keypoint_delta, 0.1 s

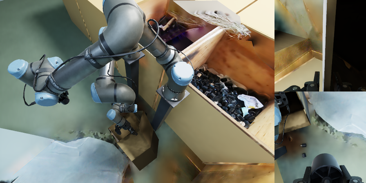R -464 712 347, 8 100 -1, -90 7 -44, 47. L -13 1164 232, 63 69 -35, -36 66 66, 25. Camera 1674, 0 87 49, 100 0 0

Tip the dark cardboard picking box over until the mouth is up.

R500500500464503483536497517 L514495483496501503494509508
